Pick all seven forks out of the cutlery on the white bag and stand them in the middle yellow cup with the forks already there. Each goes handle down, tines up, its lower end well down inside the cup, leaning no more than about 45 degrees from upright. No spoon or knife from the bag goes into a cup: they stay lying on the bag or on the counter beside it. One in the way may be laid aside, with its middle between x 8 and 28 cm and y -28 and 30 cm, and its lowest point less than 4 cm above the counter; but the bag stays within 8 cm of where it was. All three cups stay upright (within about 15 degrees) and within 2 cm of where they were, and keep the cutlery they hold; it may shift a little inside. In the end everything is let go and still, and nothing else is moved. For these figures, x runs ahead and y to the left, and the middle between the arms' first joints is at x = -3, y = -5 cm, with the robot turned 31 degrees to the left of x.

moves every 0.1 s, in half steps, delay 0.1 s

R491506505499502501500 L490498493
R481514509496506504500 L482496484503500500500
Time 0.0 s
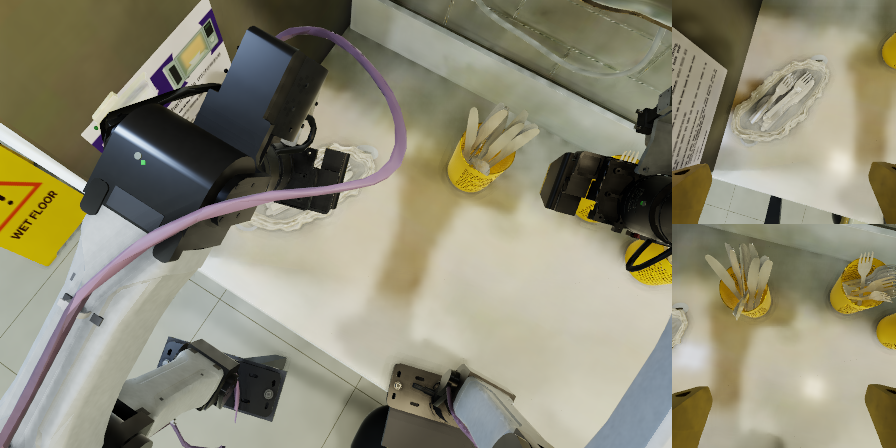C574 R577616295511589545596501473094 L486618306511588546596502473095

R461530520493514507492 L469492472504500499500
R445544529488520511492 L459488462506500497500
R449544528487524509495 L462484465509500498500
R455544531487530509492 L466488466506502497500
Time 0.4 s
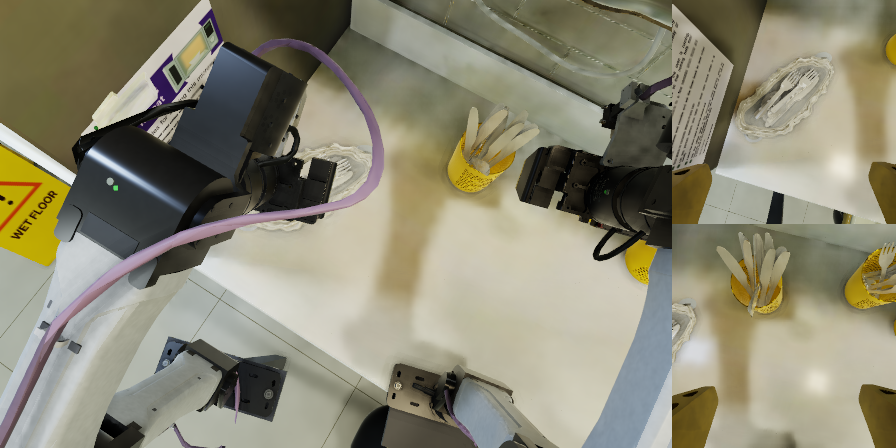C574 R569620298509591541596503472087 L482617303511587548596502474095

R455548531487534509492 L469494466
R446554533485534511500 L467496468501502501500
R461544525488530508500 L473498471
R461542525488532508493 L477500472
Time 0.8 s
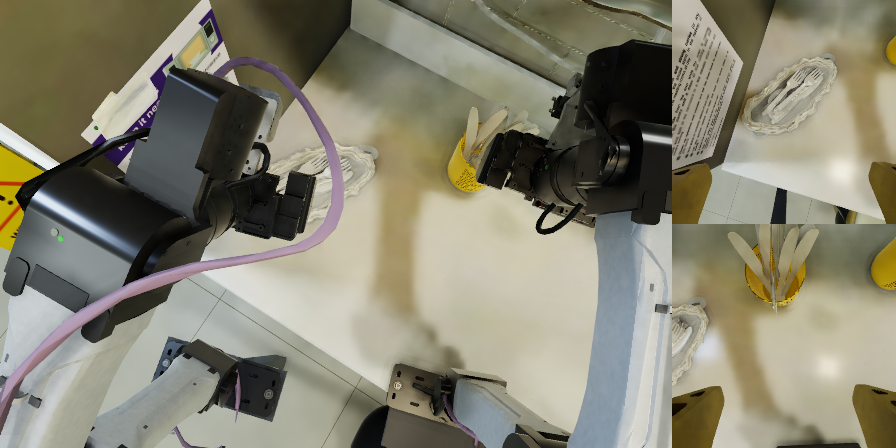C574 R559627303508594533593505463079 L477615299512585552597502474095

R456542527488532508493 L480500475500502500500
R442550532485532511500 L480502475
R455542525488528508500 L482502478
R458540525488530508492 L491502484
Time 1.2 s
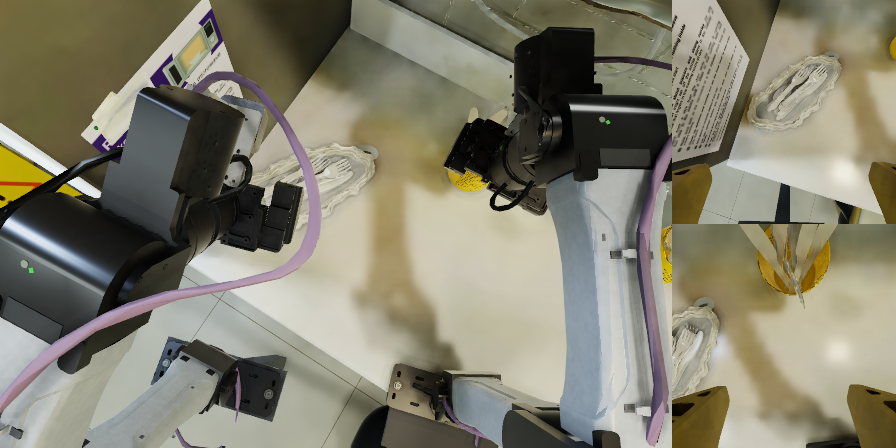C574 R549635309506597525587507451073 L474614296512584553597502474095

R454538526488530508492 L495504488
R442546532487530509495 L496506490
R454536529490524507500 L498506491
R452532528491526508492 L496506490
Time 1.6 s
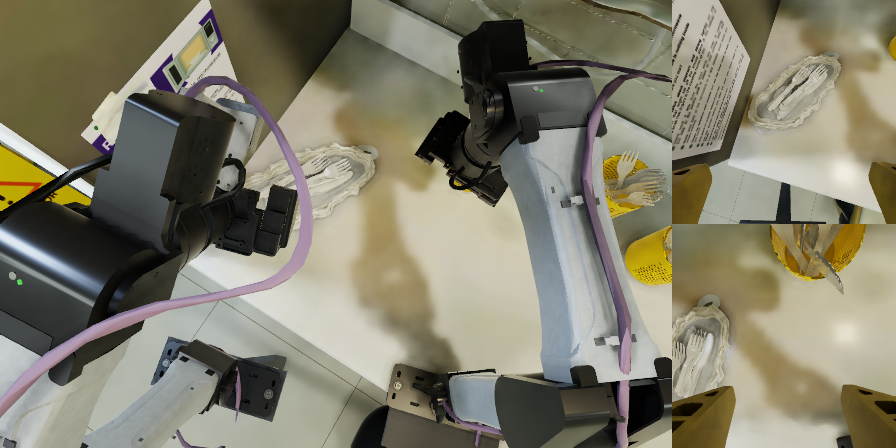C574 R542641313505598518582506443065 L474614295512584553596502474095

R448530529490528509492 L498504491
R435538536488528511500 L497500494
R447536525490524509500 L497500497
R447538522487524509493
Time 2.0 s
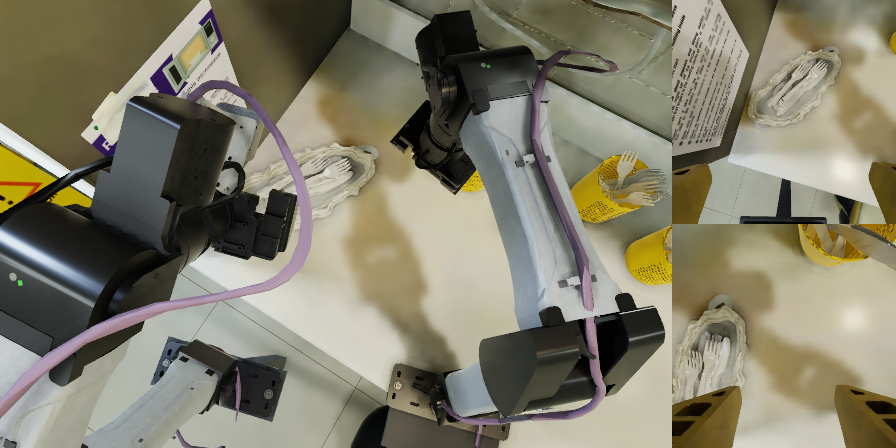C574 R534647318503599513575506434057 L473615294512585552596502473095

R444536525487526512493
R432540530484528512500
R444538519484522509500
R444540516484524509492
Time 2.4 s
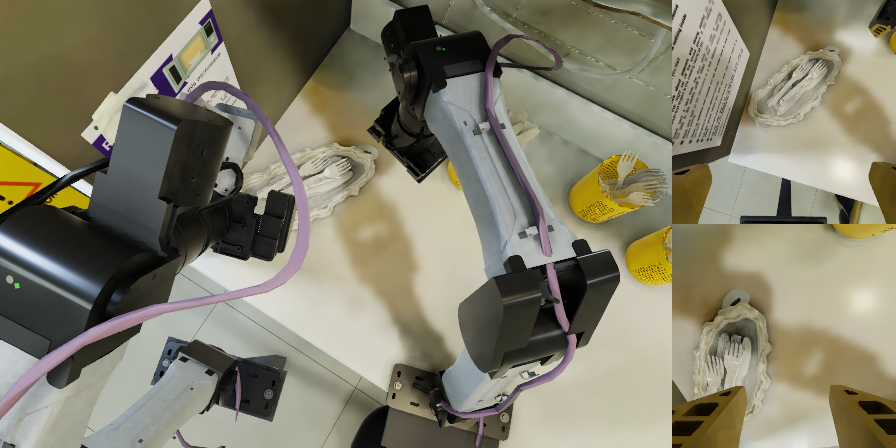C574 R525654324499600508568507427050 L473614294512585552596502473095

R443538518484524509492
R434542526483526511495
R446540515484522509500
R449546509480522511495
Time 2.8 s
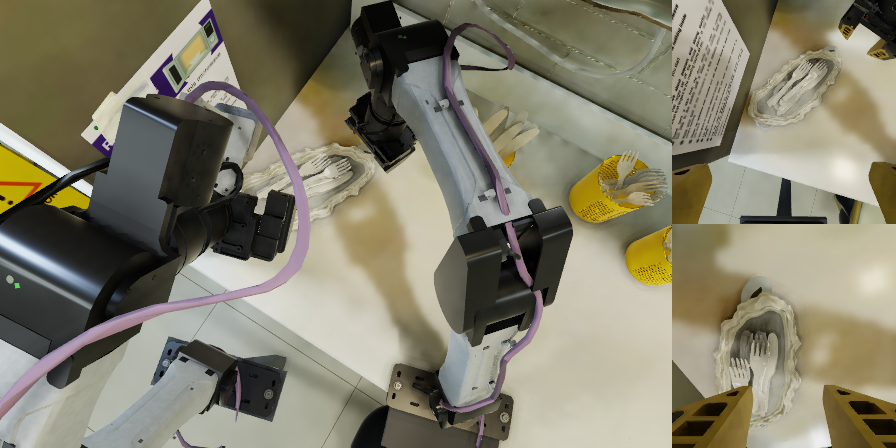C574 R515660329494600503560507420042 L473614294512585552596502473095

R454548507478524509495
R451548512481524509500
R457548504481520506500
R469544496483516505500
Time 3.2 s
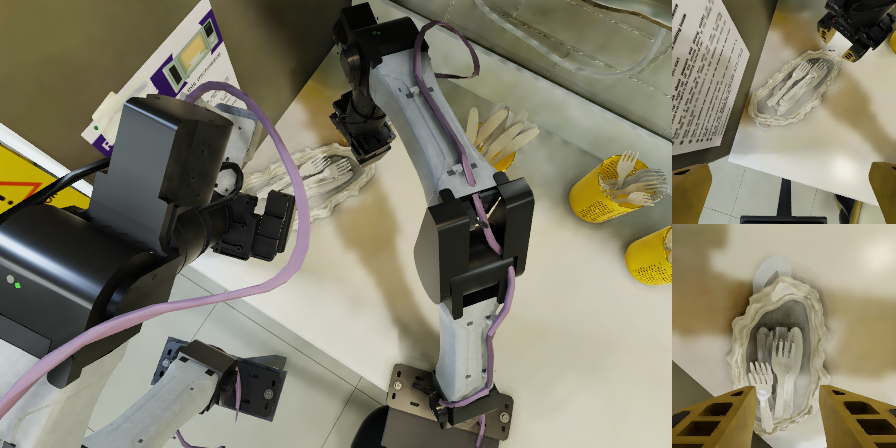C574 R508667333489599498551504414038 L473615294512585552596502473095

R478536496486514505500
R486534497487512504500
R489530494489510502500
R492530494490508501500
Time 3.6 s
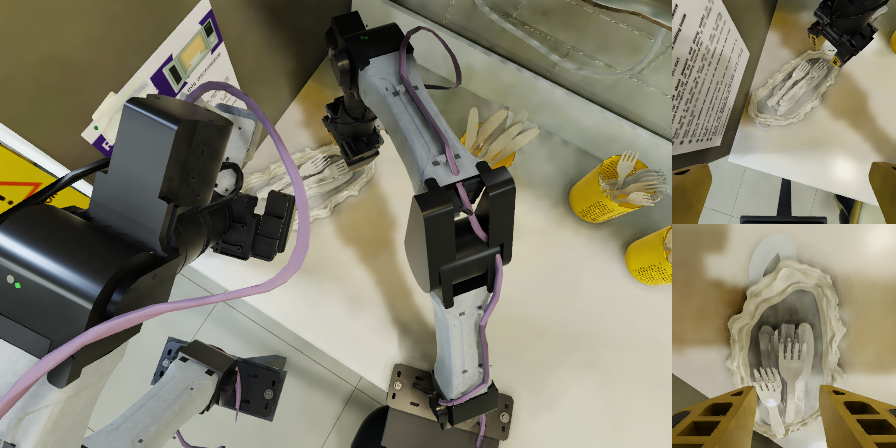C574 R505672334485599494546502411038 L473615294512585552596502473095

R493522493490506501500
R496526490492504500500
R499530487490504498500
R501534486490502498500
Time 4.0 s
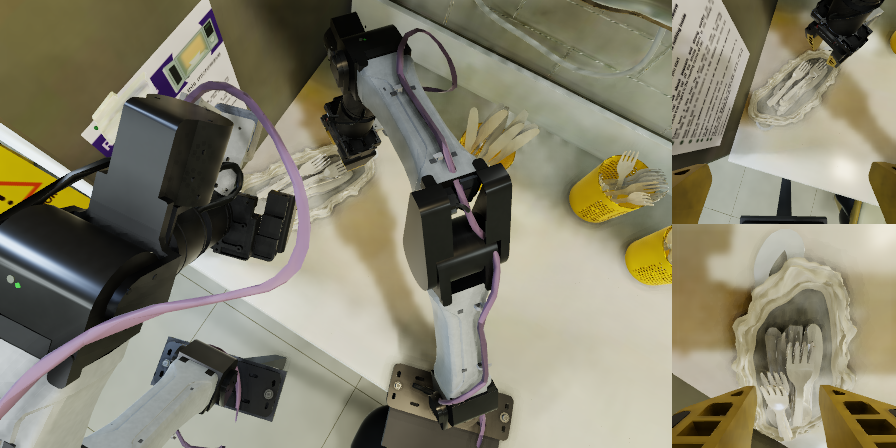C574 R504673335484599495544503410038 L473615294512585552596502473095

R501534483489502497500
R502530482489502497500
R504524483489502497500
R502522482489502497500
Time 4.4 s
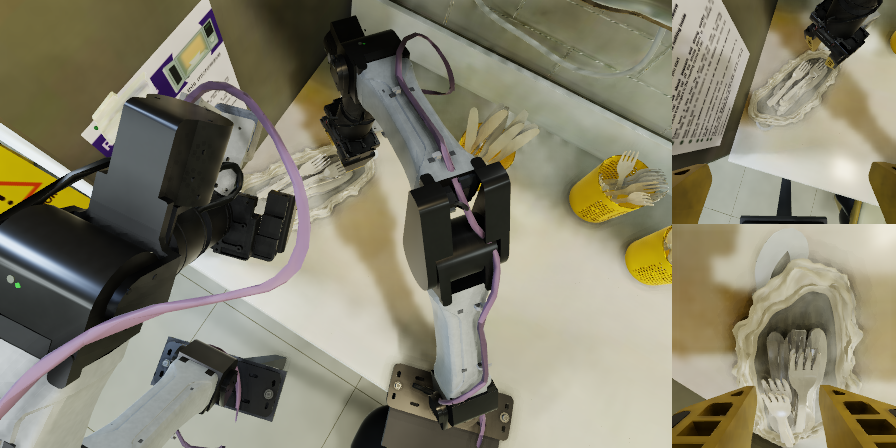C574 R504675335483599496544503410038 L473615294512585552596502473095

R502522482489502497500
R504522480489502497500
R504522480487502495500
R504518483489502497500
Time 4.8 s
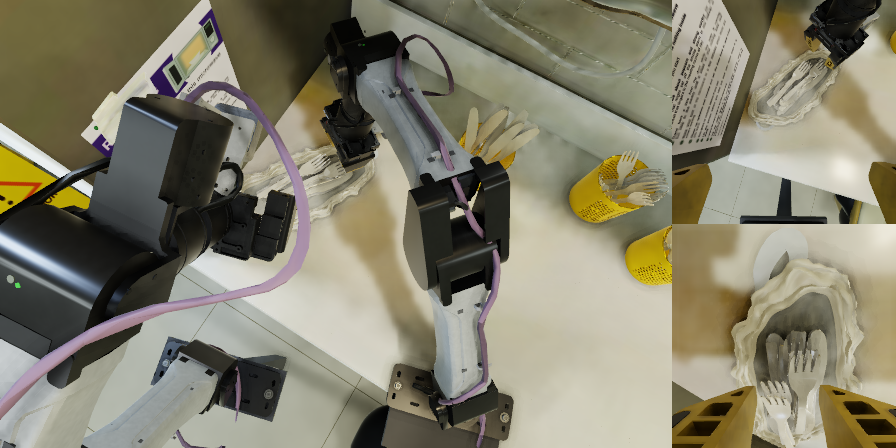C574 R504676335483599495543503410038 L473615294512585552596502473095

R502512487492500497500
R502502490
R500496494
R499496496
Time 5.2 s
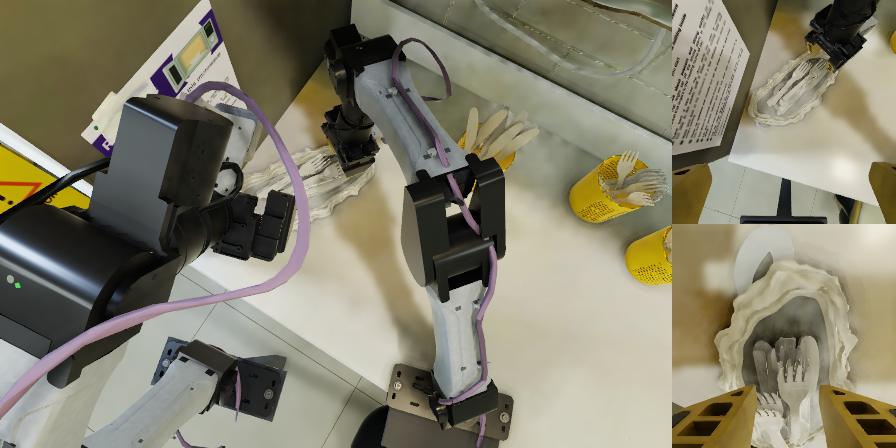C574 R504678333485598491543498410038 L473615294512585552596502473095

R499496499
R499496501
R500496503
R500496503
R500496503
R500496503
R500496503
R500496503
R500496503
R504506504
R507514505
R507524505
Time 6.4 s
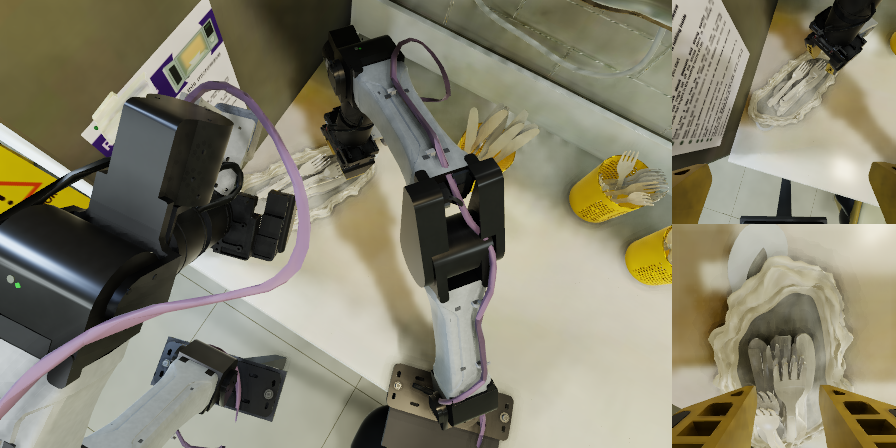C574 R504678333485598490543498410038 L473614294512585552596502473095

R504530502
R503528500
R501524501
R503526503
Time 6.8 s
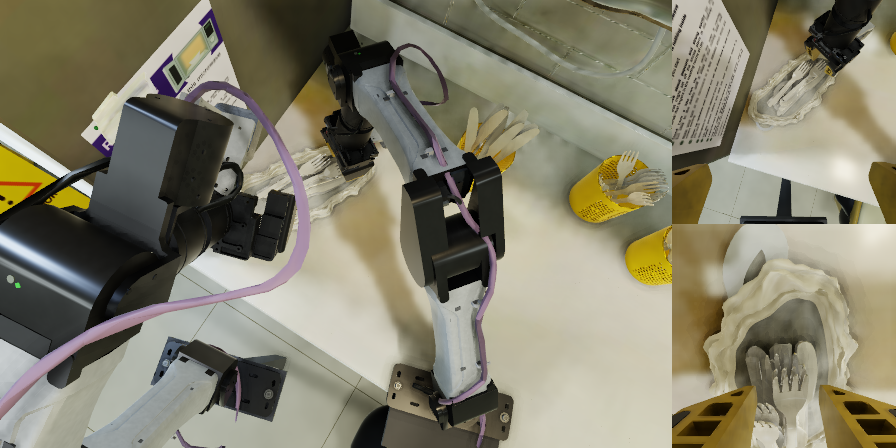C574 R504681333485598491543498410038 L473614294512585552596502473095

R501522501
R503522500
R503522500
R504524499
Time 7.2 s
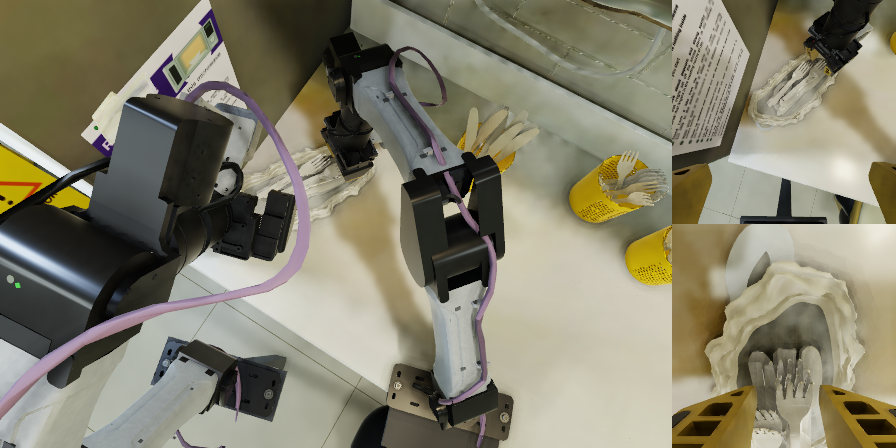C574 R504682333485598492543499410038 L473614294512585552596502473095

R504522499
R504520499
R504522499
R506522497
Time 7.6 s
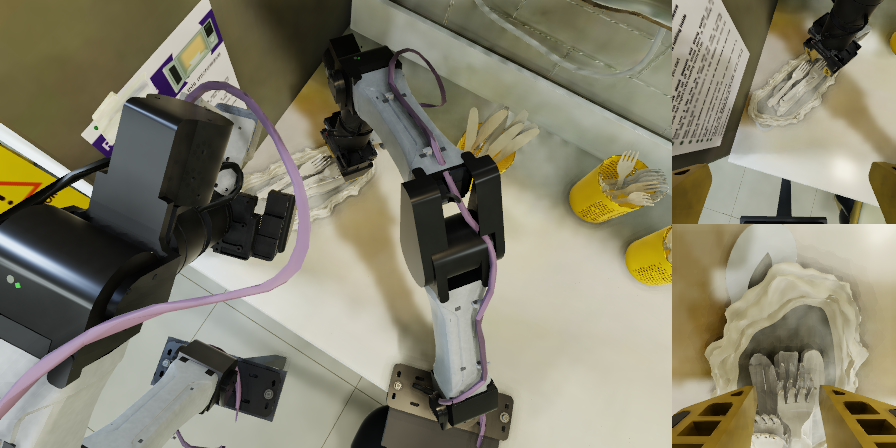C574 R504683334484598492543500410038 L473614294512585552596502473095

R506520497
R504520496
R504518496
R504518496
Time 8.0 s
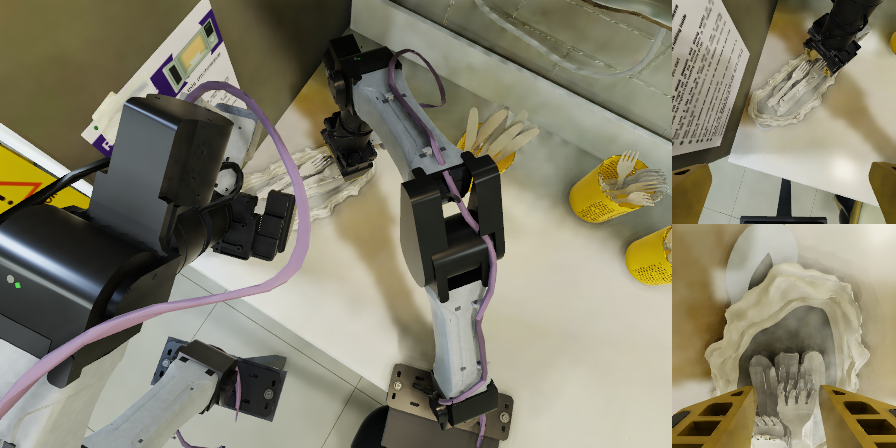C574 R504683333484598492543500410038 L473614294512585552596502473095

R506516497
R503512497
R501506499
hold
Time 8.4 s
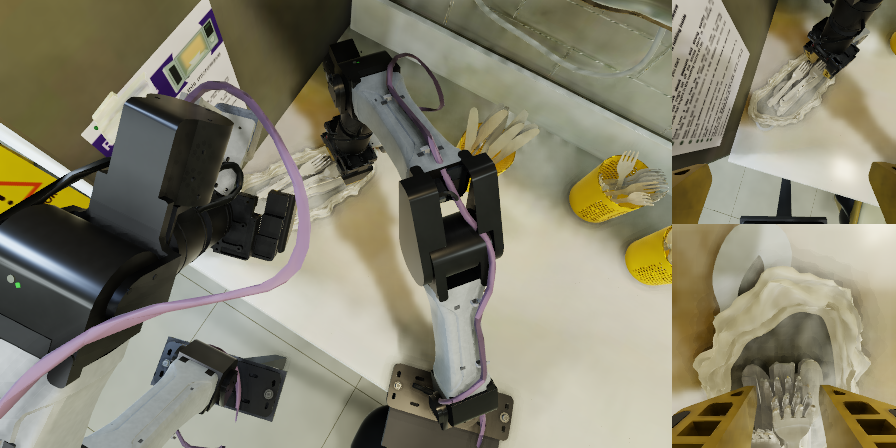C574 R504685333485598491543498410038 L473614294512585552596502473095

hold
hold
R500500500501498501494
R500500500501498501494
R500498500500498500488
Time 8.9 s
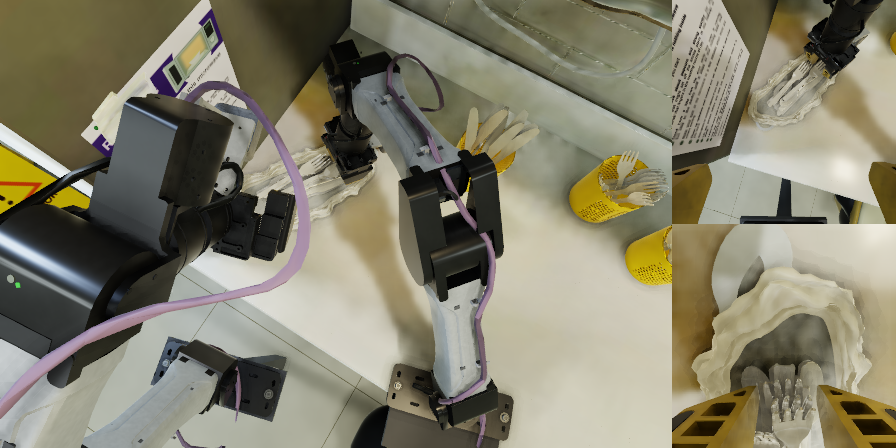C574 R504686333485598491544498410032 L473614294512585552596502473095

R500496503500500500488
R500494503501500501488
R500494503501500501488
R500494503501500501488
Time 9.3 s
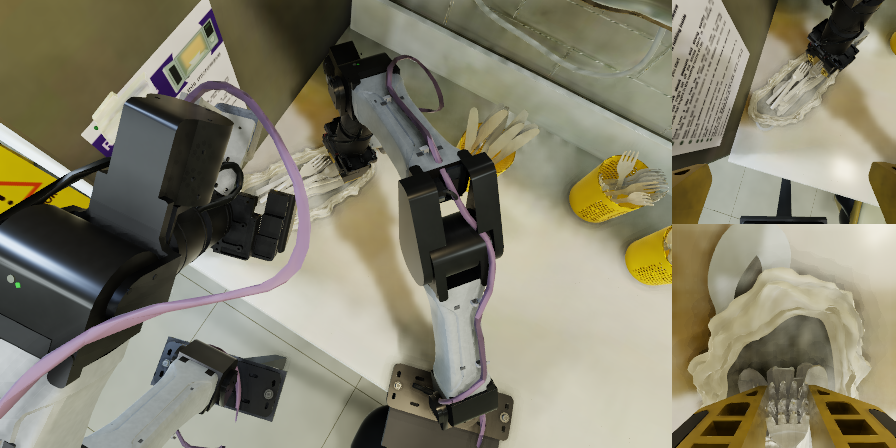C574 R504686333485598491544498410022 L473614294512585552596502473095

R500494503500500500494
R500496503500500500494
R500486503500500500494
R501480499500500500504
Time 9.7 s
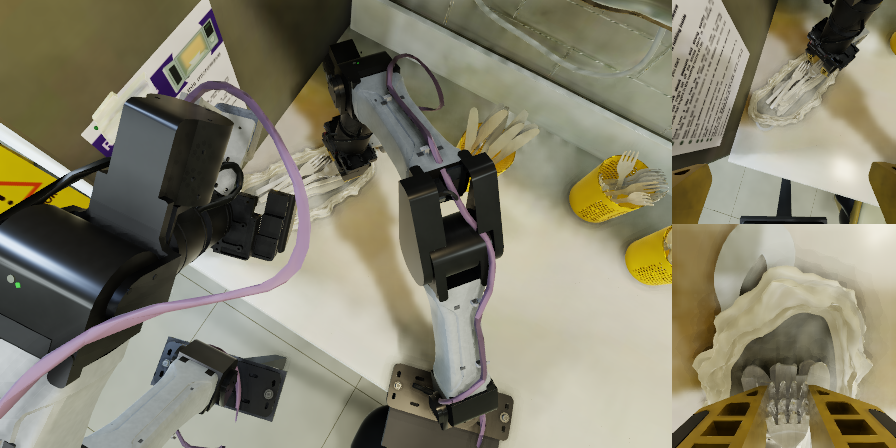C574 R504685333485598491544499410022 L473614294512585552596502473095

R503460497
R504440496
R517420492503498494500
R530412483506496492500
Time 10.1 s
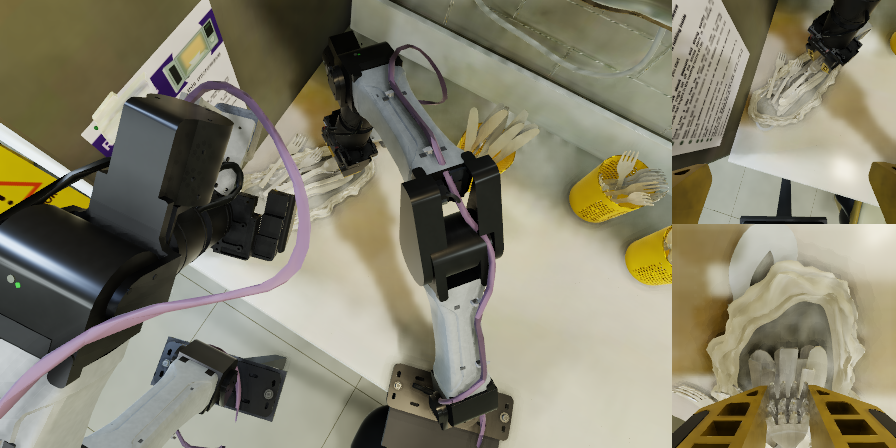C574 R504680334484598491544499410022 L473614294512585552596502473095

R558400463511492482500
R580378456519490477500
R591384454522488474500
R592404456521488475500
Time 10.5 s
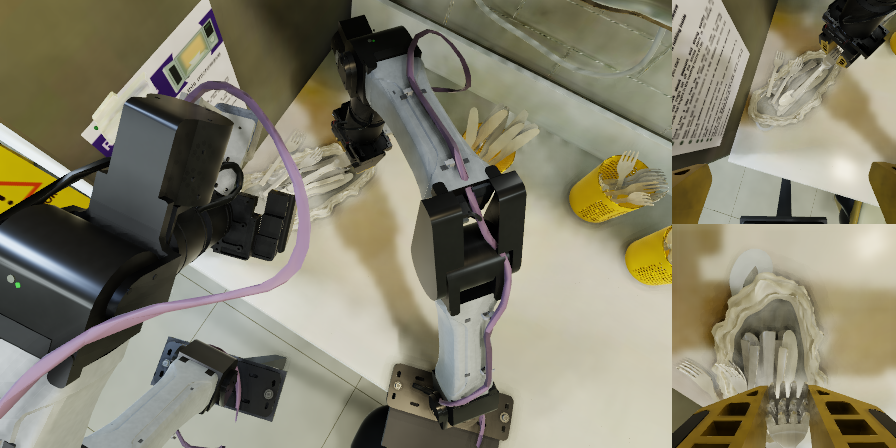C574 R510668330490599495547500412022 L473614294512585552596502473095

R591432457515488475500
R569462469511492479500
R569466469512492481500
R571460467515490481500
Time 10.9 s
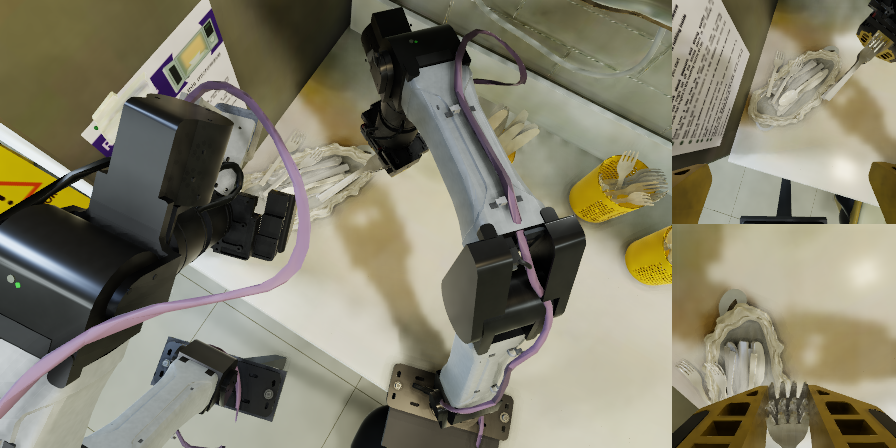C574 R522658324499600501551501414022 L473614294512585552596502473095

R582450465519490480500
R566452477519490482500
R567454479521490481500
R570460476519490480500
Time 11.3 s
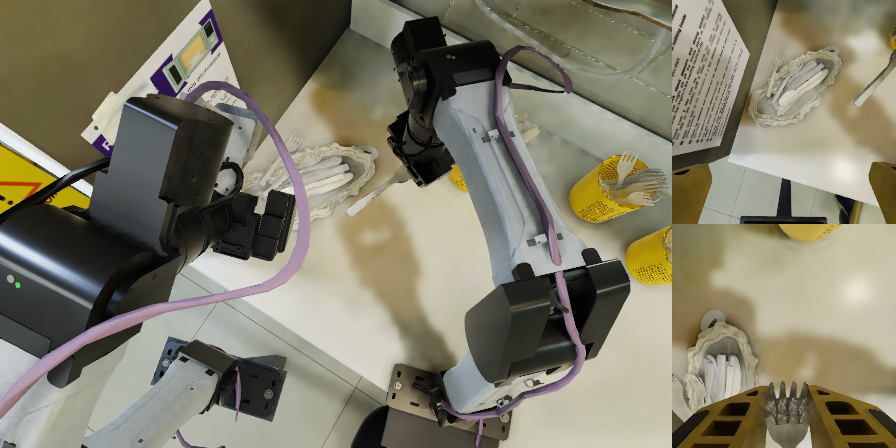C574 R533652319507600507555502416022 L473614294512585552596502473095

R582458468518490478500
R567458479519492482500
R569458483521490481500
R573464482519488480500
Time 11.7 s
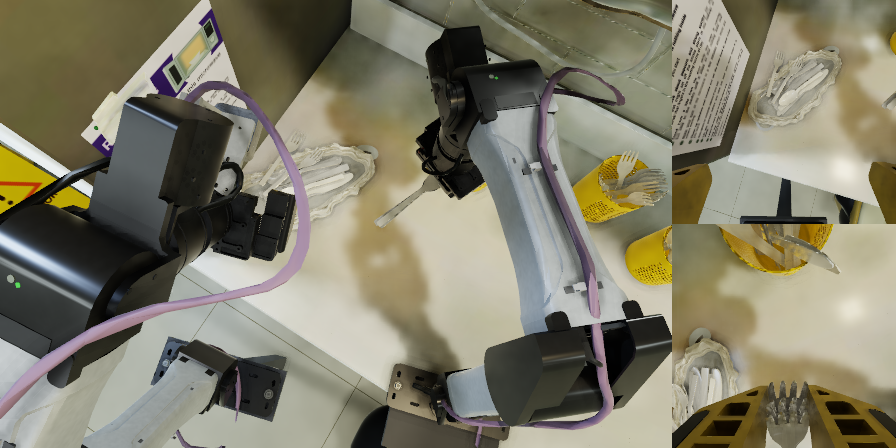C574 R542648314513599512557502418022 L473614294512585552596502473095

R586464478519488477500
R570466484518490481500
R571464489519490480500
R575468490521488478500
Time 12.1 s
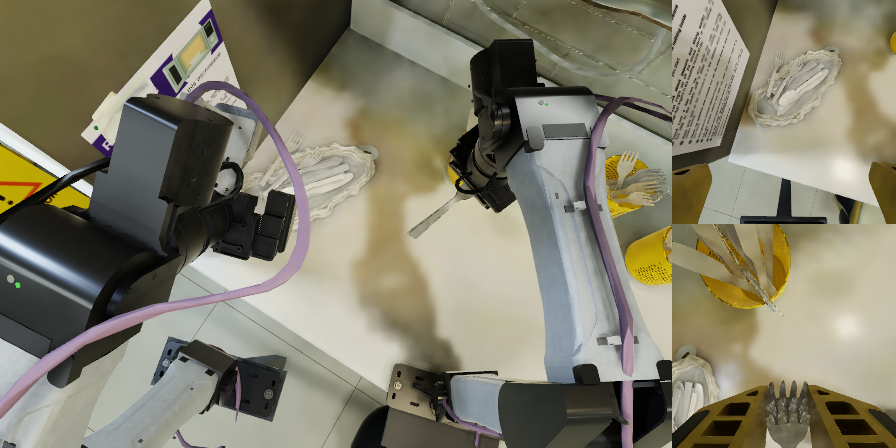C574 R553644310519597517561503420022 L473614294512585552596502473095

R588468489521488475500
R572470493519490480500
R571468500521488478500
R576472503521486478500
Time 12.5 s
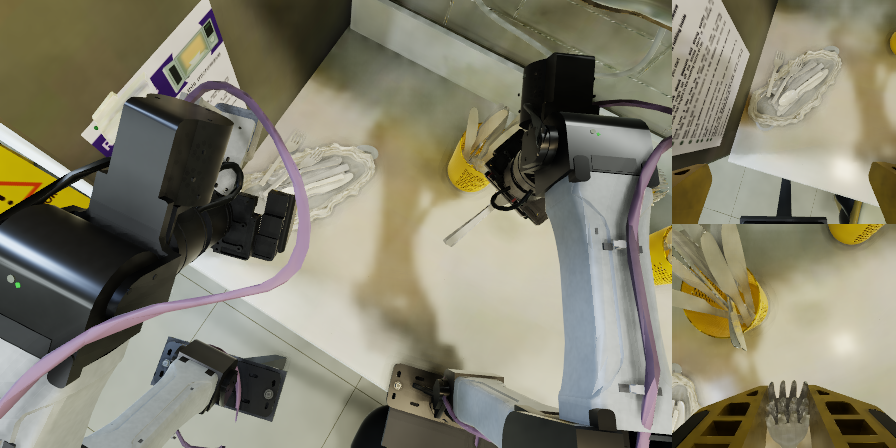C574 R566641307525594524564503423022 L473614294512585552596502473095

R588472501521486475500
R572472504519488480500
R567470511521486478500
R573472514522484480500
